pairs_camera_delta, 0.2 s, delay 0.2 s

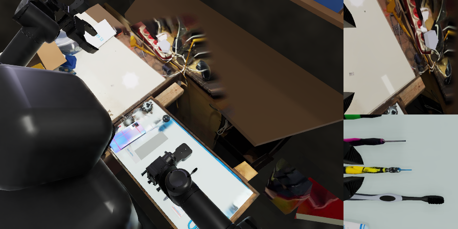R -28 276 941, 1 49 87, 68 64 -36, 20. L -317 -303 1016, 53 30 79, 22 85 -47, 94. Camera 970, 0 -49 -87

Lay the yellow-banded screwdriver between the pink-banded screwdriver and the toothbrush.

R: position x=-2 y=-1 z=-1 rotation rx=+0.0 ry=-0.3 rz=-0.4 grip=+6
